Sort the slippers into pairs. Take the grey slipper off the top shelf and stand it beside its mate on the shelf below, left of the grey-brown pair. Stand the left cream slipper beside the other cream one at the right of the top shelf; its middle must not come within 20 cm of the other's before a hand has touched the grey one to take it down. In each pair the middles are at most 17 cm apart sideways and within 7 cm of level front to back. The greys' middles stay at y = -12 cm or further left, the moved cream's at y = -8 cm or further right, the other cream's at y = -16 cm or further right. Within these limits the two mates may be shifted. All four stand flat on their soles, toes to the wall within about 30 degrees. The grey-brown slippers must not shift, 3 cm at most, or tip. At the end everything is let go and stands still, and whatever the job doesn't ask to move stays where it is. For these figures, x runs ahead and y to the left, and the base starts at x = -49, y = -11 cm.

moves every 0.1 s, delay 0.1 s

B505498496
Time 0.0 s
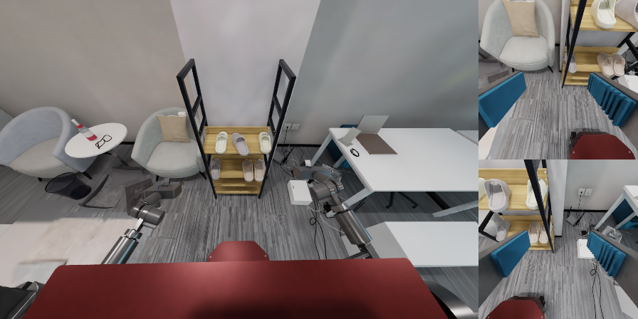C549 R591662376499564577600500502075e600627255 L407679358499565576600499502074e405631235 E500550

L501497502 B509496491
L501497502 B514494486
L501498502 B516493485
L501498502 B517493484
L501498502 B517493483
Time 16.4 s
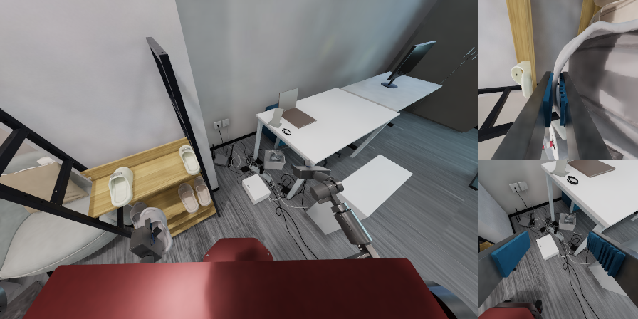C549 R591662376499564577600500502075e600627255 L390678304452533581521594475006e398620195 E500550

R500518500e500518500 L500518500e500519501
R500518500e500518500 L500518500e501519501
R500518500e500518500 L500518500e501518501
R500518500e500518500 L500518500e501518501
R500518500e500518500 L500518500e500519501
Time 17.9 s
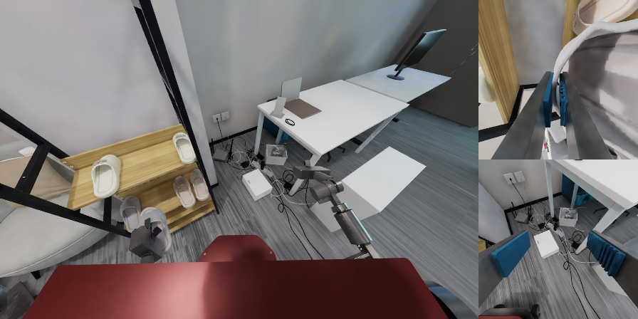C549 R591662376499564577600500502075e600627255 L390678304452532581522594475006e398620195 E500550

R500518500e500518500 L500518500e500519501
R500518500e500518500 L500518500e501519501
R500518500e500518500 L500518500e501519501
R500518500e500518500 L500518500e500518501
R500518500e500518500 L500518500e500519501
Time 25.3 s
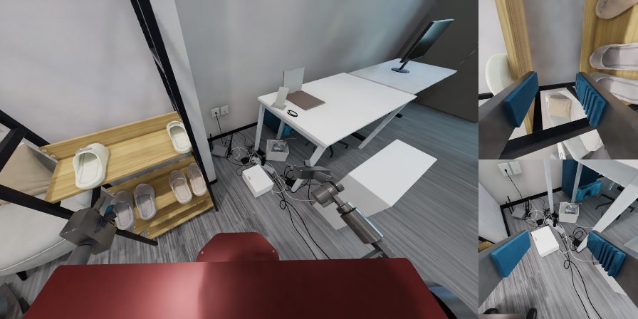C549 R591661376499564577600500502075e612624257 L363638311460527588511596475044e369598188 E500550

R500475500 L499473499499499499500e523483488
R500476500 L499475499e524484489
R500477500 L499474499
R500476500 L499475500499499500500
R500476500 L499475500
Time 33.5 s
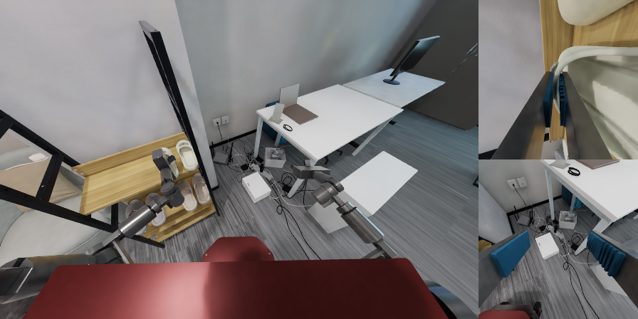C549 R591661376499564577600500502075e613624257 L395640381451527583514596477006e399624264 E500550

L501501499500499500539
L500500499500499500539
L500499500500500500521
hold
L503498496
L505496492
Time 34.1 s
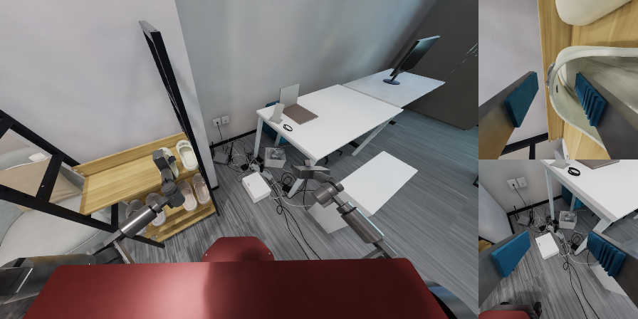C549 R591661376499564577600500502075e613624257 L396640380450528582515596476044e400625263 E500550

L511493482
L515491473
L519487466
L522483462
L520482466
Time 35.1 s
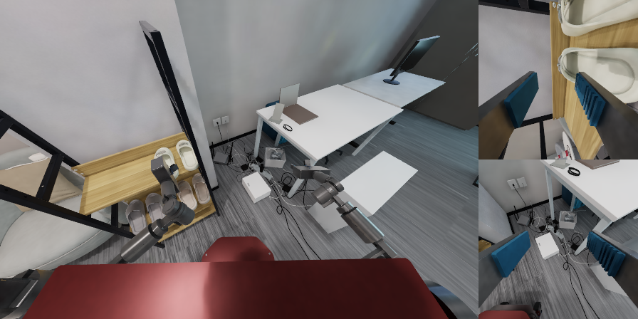C549 R591661376499564577600500502075e613624257 L410628357450529582515596475044e408630251 E500550

hold
hold
hold
hold
hold
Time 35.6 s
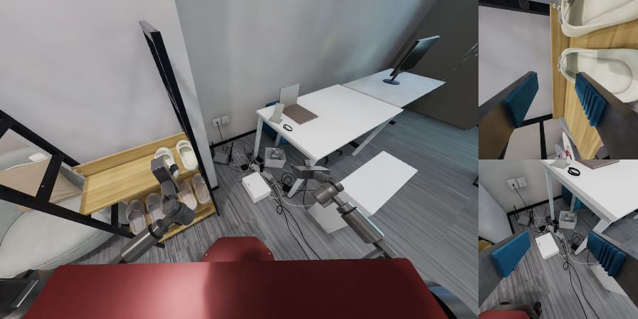C549 R591661376499564577600500502075e613624257 L410628357450529582515596475044e408630251 E500550

hold
hold
hold
hold
hold
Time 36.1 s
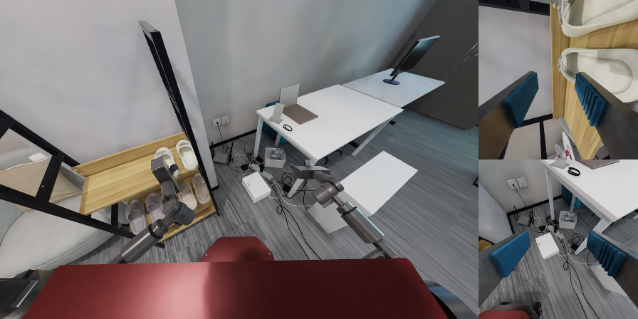C549 R591661376499564577600500502075e613624257 L410628357450529582515596475044e408630251 E500550

hold
hold
hold
hold
hold
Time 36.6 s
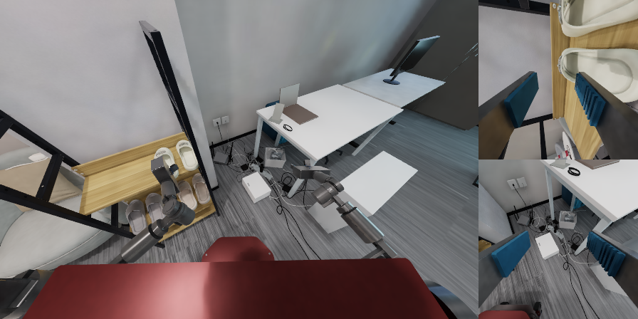C549 R591661376499564577600500502075e613624257 L410628357450529582515596475044e408630251 E500550

done
